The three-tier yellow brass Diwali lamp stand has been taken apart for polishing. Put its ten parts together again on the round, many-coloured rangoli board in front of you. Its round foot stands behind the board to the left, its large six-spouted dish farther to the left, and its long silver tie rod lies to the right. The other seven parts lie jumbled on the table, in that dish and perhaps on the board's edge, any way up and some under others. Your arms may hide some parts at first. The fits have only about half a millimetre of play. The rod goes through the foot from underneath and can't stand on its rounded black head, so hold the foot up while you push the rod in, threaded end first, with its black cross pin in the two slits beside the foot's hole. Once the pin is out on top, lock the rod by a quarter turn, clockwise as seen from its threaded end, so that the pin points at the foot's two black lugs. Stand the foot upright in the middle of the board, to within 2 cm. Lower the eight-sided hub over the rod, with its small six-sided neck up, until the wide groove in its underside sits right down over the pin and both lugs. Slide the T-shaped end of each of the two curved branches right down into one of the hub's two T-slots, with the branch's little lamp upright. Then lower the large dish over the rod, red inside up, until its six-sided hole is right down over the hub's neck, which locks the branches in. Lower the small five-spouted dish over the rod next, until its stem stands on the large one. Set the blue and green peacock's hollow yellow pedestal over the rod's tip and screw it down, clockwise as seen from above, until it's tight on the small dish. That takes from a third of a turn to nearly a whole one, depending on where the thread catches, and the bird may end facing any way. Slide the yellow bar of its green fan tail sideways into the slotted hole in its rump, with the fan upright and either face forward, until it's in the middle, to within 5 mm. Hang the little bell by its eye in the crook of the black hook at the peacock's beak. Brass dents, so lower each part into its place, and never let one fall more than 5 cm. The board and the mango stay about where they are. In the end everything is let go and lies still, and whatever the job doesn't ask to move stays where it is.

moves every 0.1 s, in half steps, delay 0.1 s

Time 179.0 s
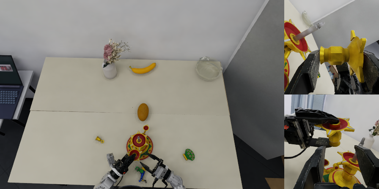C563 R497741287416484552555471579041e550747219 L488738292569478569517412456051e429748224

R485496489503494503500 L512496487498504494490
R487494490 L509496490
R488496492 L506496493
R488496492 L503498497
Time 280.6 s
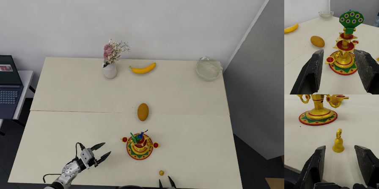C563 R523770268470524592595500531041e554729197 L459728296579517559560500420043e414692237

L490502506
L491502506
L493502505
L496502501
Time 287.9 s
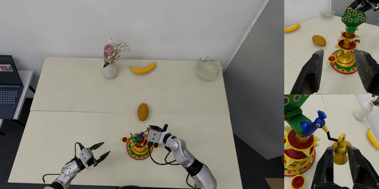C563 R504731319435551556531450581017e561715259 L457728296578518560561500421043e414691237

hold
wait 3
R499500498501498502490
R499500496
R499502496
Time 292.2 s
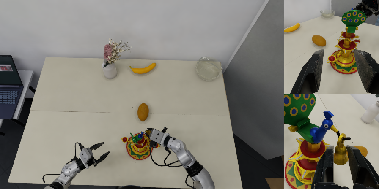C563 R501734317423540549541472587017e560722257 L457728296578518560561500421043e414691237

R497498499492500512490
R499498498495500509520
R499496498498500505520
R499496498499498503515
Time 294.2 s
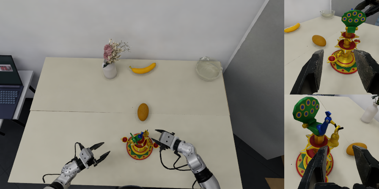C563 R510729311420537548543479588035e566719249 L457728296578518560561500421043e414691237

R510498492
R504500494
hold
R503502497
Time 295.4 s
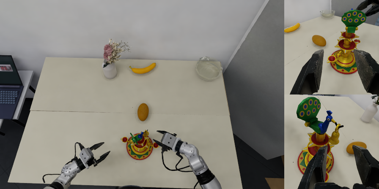C563 R512728310420537548543479588035e567718247 L457728296578518560561500421043e414691237

hold
hold
hold
hold
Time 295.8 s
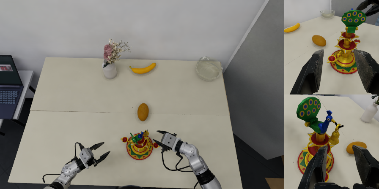C563 R512728310420537548543479588035e567718247 L457728296578518560561500421043e414691237

hold
hold
hold
hold
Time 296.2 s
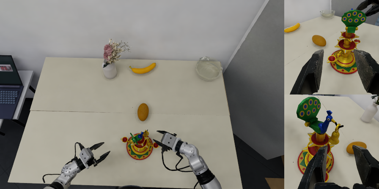C563 R512728310420537548543479588035e567718247 L457728296578518560561500421043e414691237

hold
hold
hold
hold
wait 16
done
